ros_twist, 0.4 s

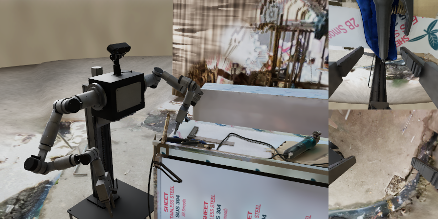R 405 -402 -145, 33 1 -95, 62 -76 21, 92. L 407 160 86, -28 -11 -95, 37 -93 0, 61. Base. Camera 1305 -1207 819, -55 76 -34, 81 59 0

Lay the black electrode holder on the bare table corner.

right_twist: {linear: {x: 0.000, y: 0.000, z: 0.000}, angular: {x: 0.00, y: 0.00, z: 0.00}}
right_gripper: {position: 0.092}
left_twist: {linear: {x: -0.028, y: -0.013, z: -0.051}, angular: {x: 0.00, y: -0.01, z: 0.02}}
left_gripper: {position: 0.058}
cmd_vel: {linear: {x: 0.000, y: 0.000}, angular: {z: 0.000}}
